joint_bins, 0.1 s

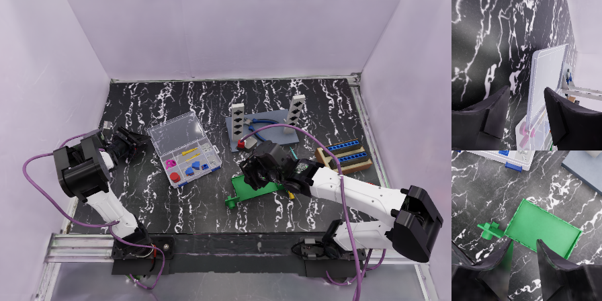R joints 53 70 46 -20 3 7, 202 -44 128, 47 53 -70, 72 -69 -4, 32. L joints 28 107 40 29 48 -42, 391 351 46, 81 -41 -41, 21 -45 87, 45. Camera -186 13 939, 51 2 -86, 1 -100 -2

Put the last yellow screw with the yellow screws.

128 122 124 125 130 131 91 128 128 128 128 128 128 137
